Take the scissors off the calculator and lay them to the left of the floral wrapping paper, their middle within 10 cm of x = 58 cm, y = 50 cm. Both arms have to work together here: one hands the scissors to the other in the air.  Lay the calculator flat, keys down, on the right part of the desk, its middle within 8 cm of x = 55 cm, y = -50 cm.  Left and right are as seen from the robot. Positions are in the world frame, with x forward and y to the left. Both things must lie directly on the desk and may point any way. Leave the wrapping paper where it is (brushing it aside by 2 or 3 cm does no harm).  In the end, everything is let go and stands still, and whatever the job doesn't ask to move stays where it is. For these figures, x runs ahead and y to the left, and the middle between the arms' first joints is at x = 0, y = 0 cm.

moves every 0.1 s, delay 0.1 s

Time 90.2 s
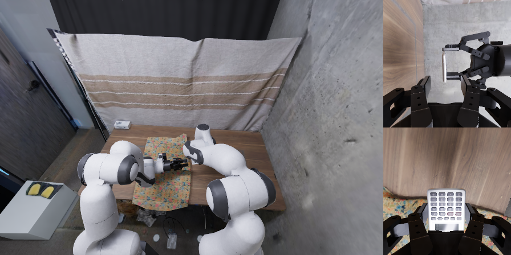C546 R519745402500600499516499401053e541628298 L499743395598499518499400496047e424641325

L504505508496501500500
L504506506
L503505504
L501504502
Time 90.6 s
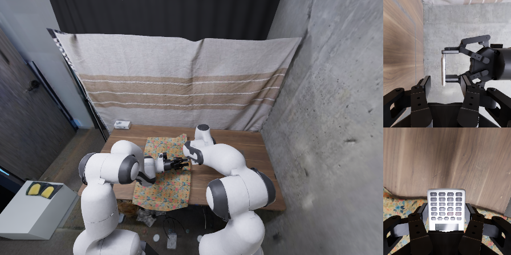C546 R519746402500600499516499401053e541628298 L501744397598498517499400499047e424642326

L499503501
hold
hold
hold
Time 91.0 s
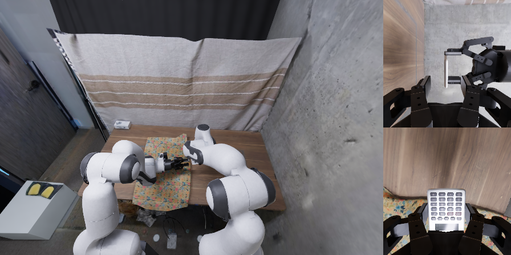C546 R519746402500600499516499401053e541628298 L501744398598499517499400500047e425643327

hold
L500499498
L500499498
L500499498
L500498499
L500498499
L504498500
L508498502
L516498504
L521498506
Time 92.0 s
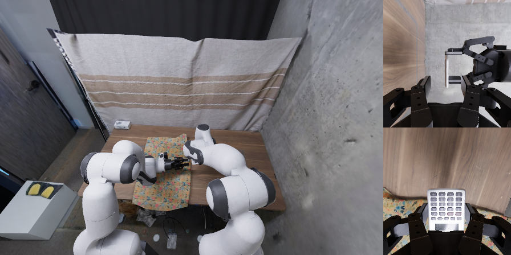C546 R520746402500600499516499401053e541628298 L502745398599500516500400500047e425643327

L522498507
L517499507
L514500508500497498500
L512501508499497498500
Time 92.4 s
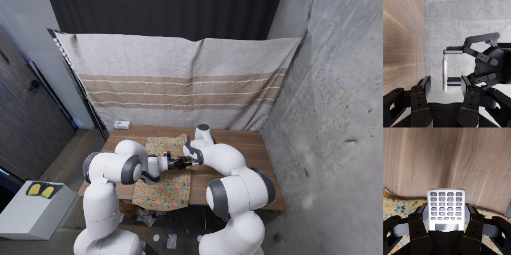C546 R520746402500600499516499401053e541628298 L507744398599501515501400499047e427642327

L511502508499497498500
L512503508499497498500
L511503508499497498500
L510504508499497498500
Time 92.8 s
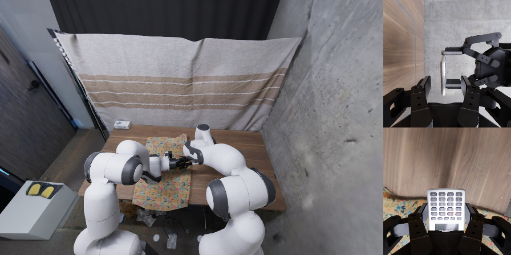C546 R520746402500600499516499401053e541628298 L509743398599501515501400499047e428643327

L510504508499497498500
L508503507499497498500
L506503507499497498500
L504503506499497498460
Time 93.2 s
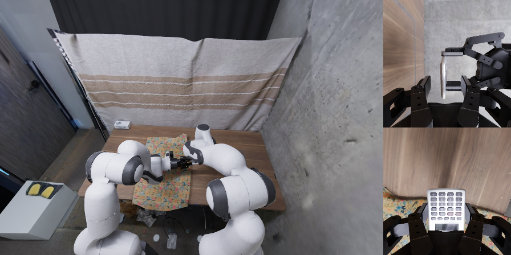C546 R520746402500600499516499401053e541628298 L511743398599501515501400499047e429643327

L503503506499497498460
L503503506500497498460
L503503505500498499466
L502503504500499499475
